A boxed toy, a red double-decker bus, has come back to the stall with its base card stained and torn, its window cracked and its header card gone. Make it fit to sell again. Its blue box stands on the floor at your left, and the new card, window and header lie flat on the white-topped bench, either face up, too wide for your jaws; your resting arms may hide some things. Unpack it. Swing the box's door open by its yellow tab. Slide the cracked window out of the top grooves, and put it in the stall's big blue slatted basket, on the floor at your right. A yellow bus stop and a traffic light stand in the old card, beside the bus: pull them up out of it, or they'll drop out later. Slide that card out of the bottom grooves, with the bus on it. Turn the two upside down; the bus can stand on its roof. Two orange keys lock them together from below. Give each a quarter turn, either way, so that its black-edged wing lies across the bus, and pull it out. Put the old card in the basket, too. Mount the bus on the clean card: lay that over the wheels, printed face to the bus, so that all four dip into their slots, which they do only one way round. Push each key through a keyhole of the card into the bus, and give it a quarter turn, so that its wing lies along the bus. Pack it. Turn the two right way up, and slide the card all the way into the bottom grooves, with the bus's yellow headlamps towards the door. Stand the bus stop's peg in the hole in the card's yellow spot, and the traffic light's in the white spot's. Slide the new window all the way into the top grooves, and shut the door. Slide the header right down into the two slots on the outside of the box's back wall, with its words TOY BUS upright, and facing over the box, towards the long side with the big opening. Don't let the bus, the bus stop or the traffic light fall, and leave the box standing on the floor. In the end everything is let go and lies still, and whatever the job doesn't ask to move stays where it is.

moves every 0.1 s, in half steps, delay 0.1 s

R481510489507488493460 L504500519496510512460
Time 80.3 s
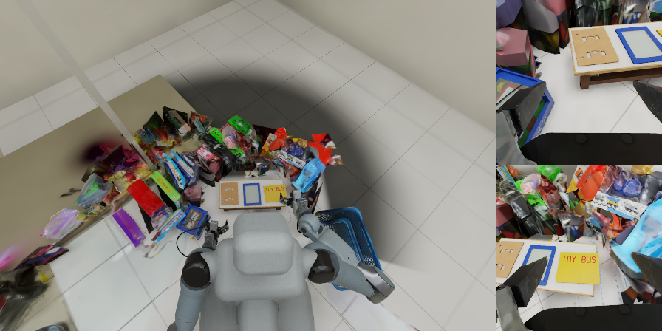C562 R555820379483559579598502519102e630777254 L453853350509555583600498491101e431782204

R461520479514476484460 L505500537495522524460
R452536467513472482460e533458523 L509490552497526526460
R450538467512472483460e529464526 L511494550497526526460
R452534469515470482471 L511492552497526526460
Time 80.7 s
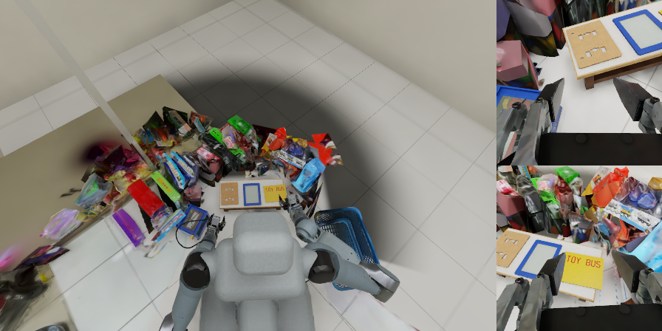C562 R546824375475552582592487536047e634772256 L454854358511561578595515474048e422787213

R452534469515472482484 L509496550495528525460e431526579
R453536473517474482500 L509498550495528525467e430520585
R453536475517474482500 L509500550497528526480
R455538476517474482500 L511500550497528524495
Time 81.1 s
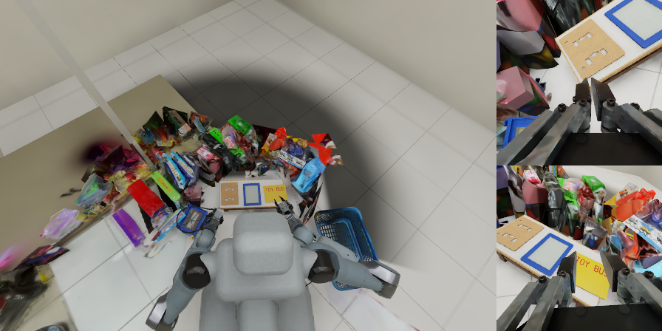C562 R536829369465545582581469551031e635772259 L456854367514567573584530455000e409791230

R453536477519476482500 L509502550495528524500
R454540480521478483500 L507502549497530524500
R452540479521476483500 L507504549497530524500
R454542482521478483500 L506508547495530524500
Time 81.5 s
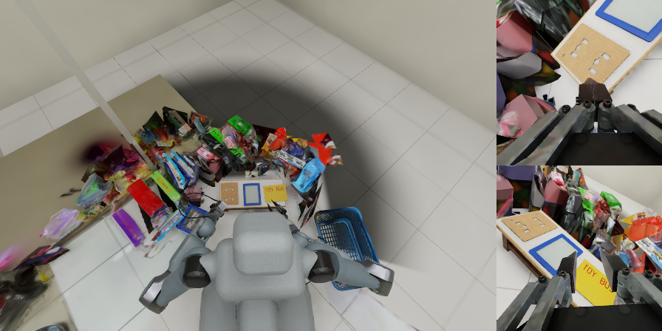C562 R526836365456537582565450557031e632776261 L458855376517572567566542438000e399792248

R454540484522478483500 L505506549495530524500
R454544484523478481500 L503508549497528522500e487504579
R455544488523480481500 L507508549497528520500
R455544488522482483500 L503510549497532522500
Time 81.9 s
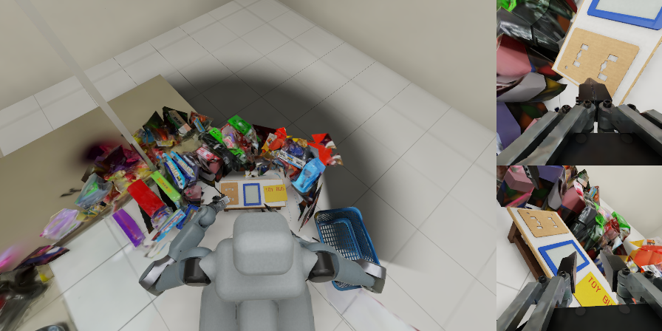C562 R516843362447528580548433556031e628783263 L460856385520577560544548424000e395792264

R455544490524482483500 L503510551497532522500
R455546492526482483500 L502512549497532520500e503496571
R457546492526482483500 L503512549497532520500e509500566
R456548494527484481500 L503514549496530518500
